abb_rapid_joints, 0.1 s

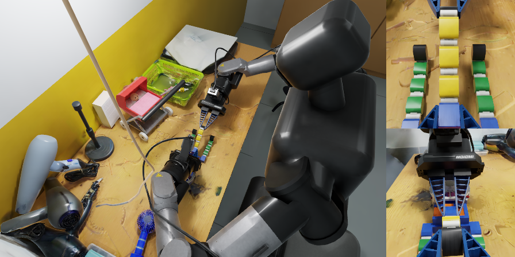R joints -35 -58 46 -80 31 -64 -18, 342 -68 97, -5 98 -21, 100 5 1, 18. L joints -44 62 -63 -97 -39 -36 4, 337 35 52, 5 -90 -44, -100 -6 0, 18. Camera 118 469 866, 27 -53 -81, -89 -45 0
T_ROB_R: MoveAbsJ [-34.9,-58.2,46.0,-80.3,30.8,-63.6,-18.3], vmax, fine, tool0;
T_ROB_R: g_MoveTo 17.9;
T_ROB_L: MoveAbsJ [-43.6,62.1,-62.7,-97.2,-39.0,-36.4,4.4], vmax, fine, tool0;
T_ROB_L: g_MoveTo 18.1;

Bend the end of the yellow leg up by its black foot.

T_ROB_R: MoveAbsJ [-34.1,-55.6,45.3,-76.6,29.2,-66.5,-20.8], vmax, fine, tool0;
T_ROB_R: g_MoveTo 0.0;
T_ROB_L: MoveAbsJ [-43.6,61.9,-62.7,-97.2,-38.9,-36.4,4.4], vmax, fine, tool0;
T_ROB_L: g_MoveTo 0.0;
